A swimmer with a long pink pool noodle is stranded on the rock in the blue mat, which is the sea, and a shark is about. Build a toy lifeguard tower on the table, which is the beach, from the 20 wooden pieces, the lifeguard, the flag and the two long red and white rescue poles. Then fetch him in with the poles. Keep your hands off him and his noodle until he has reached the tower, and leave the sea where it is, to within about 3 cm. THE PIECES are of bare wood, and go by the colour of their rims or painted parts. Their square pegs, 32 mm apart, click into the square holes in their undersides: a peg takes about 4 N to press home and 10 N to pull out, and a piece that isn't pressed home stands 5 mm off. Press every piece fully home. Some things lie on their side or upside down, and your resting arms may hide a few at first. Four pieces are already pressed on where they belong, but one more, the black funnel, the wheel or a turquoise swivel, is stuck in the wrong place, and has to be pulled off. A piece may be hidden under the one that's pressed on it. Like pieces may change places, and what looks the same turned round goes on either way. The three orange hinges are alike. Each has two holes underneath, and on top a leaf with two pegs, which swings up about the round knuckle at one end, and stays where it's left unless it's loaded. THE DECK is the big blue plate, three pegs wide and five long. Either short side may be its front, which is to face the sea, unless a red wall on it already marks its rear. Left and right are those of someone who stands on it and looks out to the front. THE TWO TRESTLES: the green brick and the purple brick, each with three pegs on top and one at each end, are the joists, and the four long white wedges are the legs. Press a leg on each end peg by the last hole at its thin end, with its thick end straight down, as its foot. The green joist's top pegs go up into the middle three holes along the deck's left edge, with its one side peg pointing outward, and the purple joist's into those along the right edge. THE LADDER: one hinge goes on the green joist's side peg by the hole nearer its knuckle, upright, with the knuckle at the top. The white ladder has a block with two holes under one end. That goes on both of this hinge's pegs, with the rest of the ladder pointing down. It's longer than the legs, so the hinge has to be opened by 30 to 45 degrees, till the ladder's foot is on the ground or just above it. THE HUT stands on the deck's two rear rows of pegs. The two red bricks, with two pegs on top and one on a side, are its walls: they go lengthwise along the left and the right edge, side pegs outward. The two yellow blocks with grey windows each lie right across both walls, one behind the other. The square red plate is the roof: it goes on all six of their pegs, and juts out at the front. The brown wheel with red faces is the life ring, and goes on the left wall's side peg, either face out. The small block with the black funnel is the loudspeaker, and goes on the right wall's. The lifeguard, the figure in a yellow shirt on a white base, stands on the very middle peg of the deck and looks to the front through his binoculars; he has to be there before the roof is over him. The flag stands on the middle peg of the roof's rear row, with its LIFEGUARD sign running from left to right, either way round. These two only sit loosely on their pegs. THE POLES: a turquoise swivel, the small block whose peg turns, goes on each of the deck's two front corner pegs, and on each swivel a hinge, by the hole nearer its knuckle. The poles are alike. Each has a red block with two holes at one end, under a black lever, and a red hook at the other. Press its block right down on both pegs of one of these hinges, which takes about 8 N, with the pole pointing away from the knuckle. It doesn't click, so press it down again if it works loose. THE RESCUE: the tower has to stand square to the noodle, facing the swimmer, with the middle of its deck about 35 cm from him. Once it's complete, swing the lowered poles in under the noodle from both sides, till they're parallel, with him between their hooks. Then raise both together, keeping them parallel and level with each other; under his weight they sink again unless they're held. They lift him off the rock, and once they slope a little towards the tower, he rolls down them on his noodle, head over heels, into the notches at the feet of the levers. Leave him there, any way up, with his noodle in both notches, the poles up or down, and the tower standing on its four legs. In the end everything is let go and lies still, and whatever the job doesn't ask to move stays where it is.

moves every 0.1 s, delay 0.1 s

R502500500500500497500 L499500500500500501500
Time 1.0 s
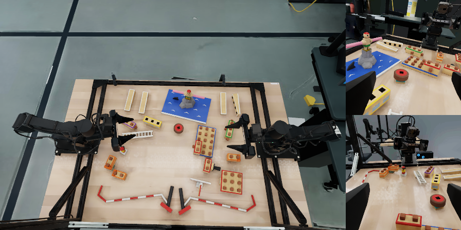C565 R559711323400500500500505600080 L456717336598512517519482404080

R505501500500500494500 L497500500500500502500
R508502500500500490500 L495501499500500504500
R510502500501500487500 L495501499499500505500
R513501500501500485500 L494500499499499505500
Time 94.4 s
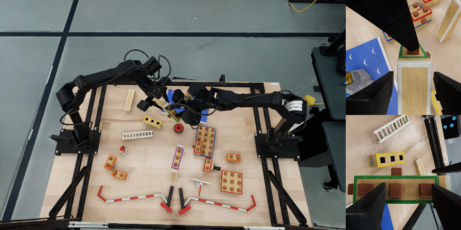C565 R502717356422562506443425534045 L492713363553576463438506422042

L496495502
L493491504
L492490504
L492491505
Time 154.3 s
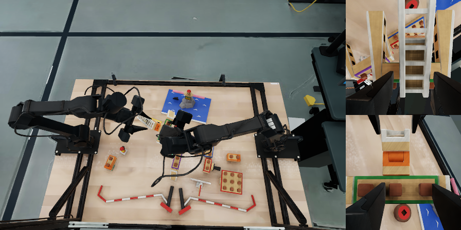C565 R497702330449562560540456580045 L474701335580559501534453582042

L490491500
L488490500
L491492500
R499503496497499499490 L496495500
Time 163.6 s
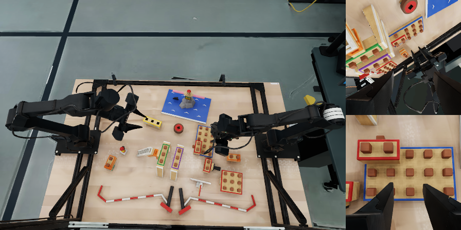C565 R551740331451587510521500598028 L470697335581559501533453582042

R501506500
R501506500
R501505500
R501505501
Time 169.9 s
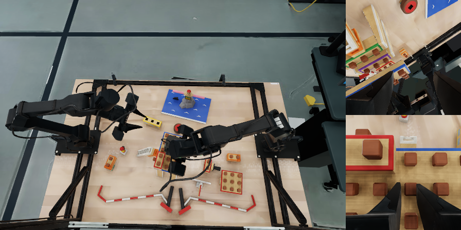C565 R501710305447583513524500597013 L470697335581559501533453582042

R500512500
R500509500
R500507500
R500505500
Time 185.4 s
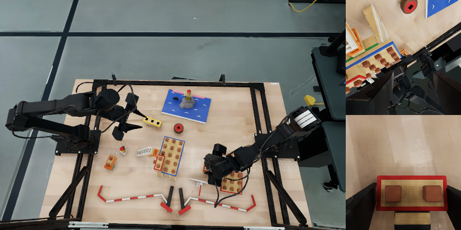C565 R545757301452587512525500597063 L470697335581559501533453582042

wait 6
R500492500
R500485500
R498474499
R495468498
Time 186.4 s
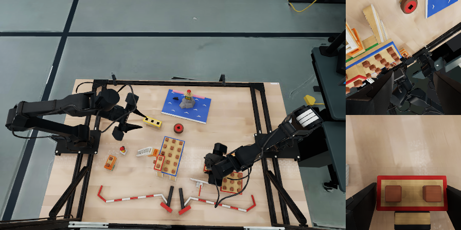C565 R545753301452587513525500597063 L470697335581559501533453582042

R484462494
R476460490
R468459488
R466460488
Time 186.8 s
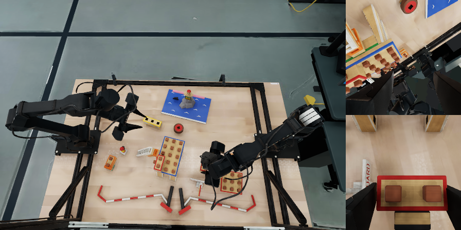C565 R537738298452587512525500597063 L470697335581559501533453582042

R465461490
R464462490
R463463491
R463463492
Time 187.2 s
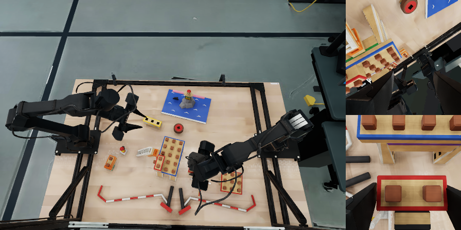C565 R523723294452587512525500597063 L470697335581559501533453582042

R462464494
R460467496
R474486499
R489503500
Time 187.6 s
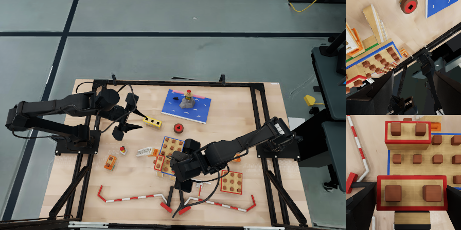C565 R507710292452587512525500597063 L470697335581559501533453582042

R496510500499501500490
R498507499
R498505500
R499505500
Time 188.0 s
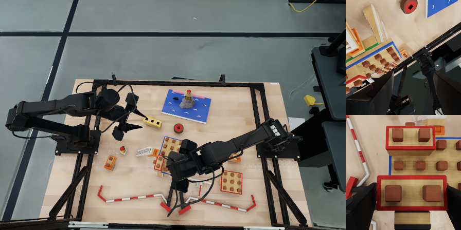C565 R505713292453587512525500597063 L470697335581559501533453582042

R498505500
R498505500
R499505500
R500503500
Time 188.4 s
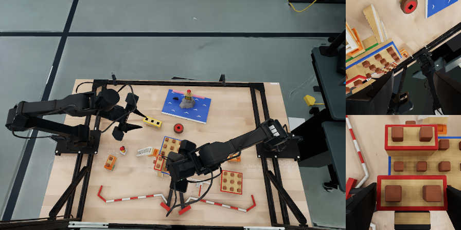C565 R505715292453587512525500597063 L470697335581559501533453582042

hold
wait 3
R500501501
R500503501
R500504501
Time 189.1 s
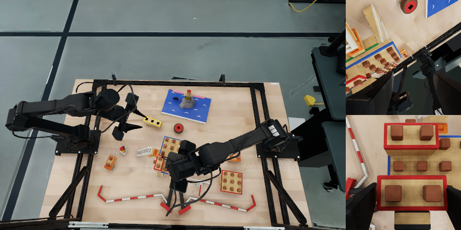C565 R505716292453587512526500597063 L470697335581559501533453582042

R500504501
R500503501
R500504500
R500504500
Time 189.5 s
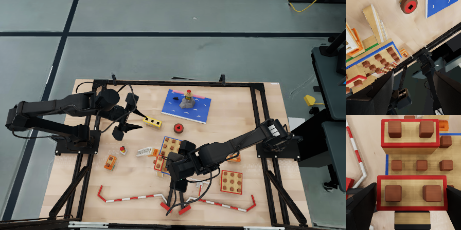C565 R505718292453587512526500597063 L470697335581559501533453582042

R500504500
R500504500
R500503500
R500504500
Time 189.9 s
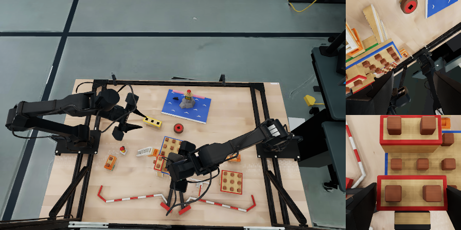C565 R505720292453587512526500597063 L470697335581559501533453582042

R500505500
R501508500501499499490
R501510500501499498490
R502511501501500497490
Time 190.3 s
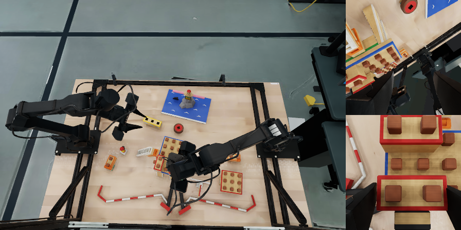C565 R505720292452587512525500597063 L470697335581559501533453582042

R503512501501500496490
R503513501502500496490
R503513501501500496490
R504514500501500496490
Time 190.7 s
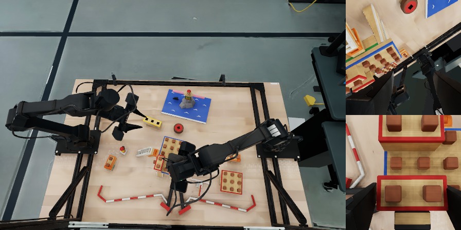C565 R505721292453587513525500597063 L470697335581559501533453582042

R504516501501500495490
R504515501502500496490
R503513501501500496490
R501507501501500498490
R500500500500500500490
R499496500500500501490
R498493500499500502490
R499496500
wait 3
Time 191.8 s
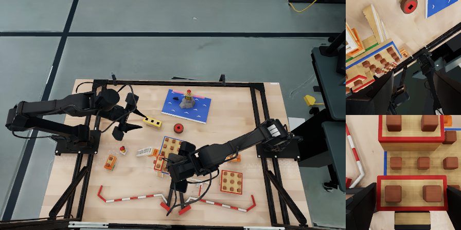C565 R505721292453587513525500597063 L470697335581559501533453582042

R499499500500500500514 L505503502500501503531
R499499500500500500507 L510505504500502505531
R500499500500500500505 L511505504500503506520
R502498499 L511506504500503505500
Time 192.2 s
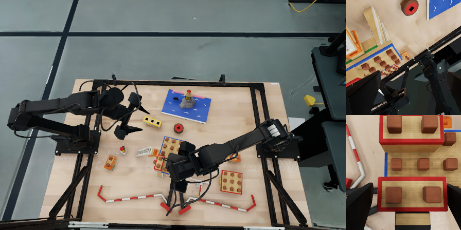C565 R505721292453587512525500597070 L473698336577563499538455581072

R503496499 L511507504499502505500
R503493499 L512507505499502506500
R503493499 L512507506499502506500
R503494500 L511507505500502505500
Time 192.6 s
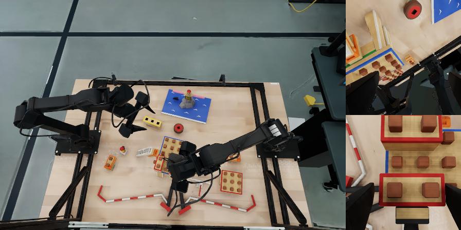C565 R506719292453587512525500597069 L477700338573568496543459581073

R503493500 L510508505499502504500
R504493500 L510509505499502505500
R504493499 L511509506499502505500
R504493498 L511509506499503504500
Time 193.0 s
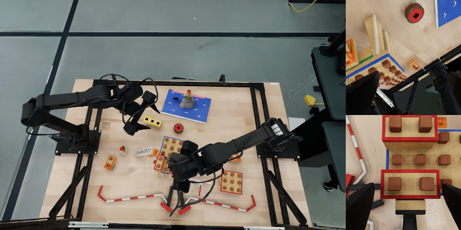C565 R507716292453587512525500597069 L481703340568573493548463580073

R504494499 L510508506498503504500
R504493499 L510509506498502505500
R503494500 L509508506499501504500
R501496499 L509509506499502504500
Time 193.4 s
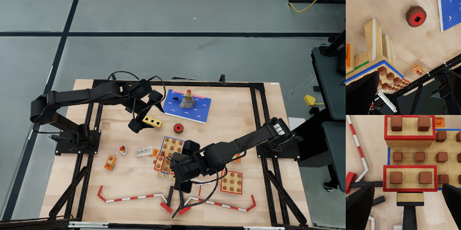C565 R509714291453587512525500597069 L485707342563577490552468579073

L509510506498502504500
L509511506498502504500
L509511506498502503500
L509510506498502503500
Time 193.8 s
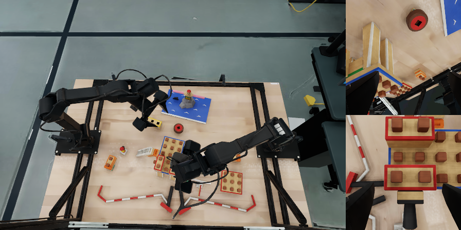C565 R509713291452587512525500597069 L489711345559580486556473578073

L509510506498502504500
L509511506498501504500
L505507504
L505508504499501502500
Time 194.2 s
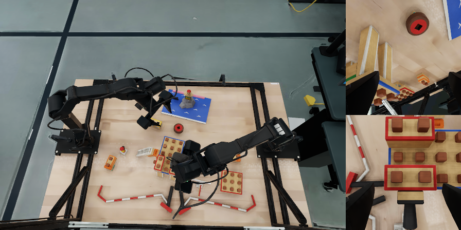C565 R509713291453587512525500597069 L492715347554582482559478578073

L506510505498502502500
L507512506497502503500
L507512506498501503500
L507512506498501503500
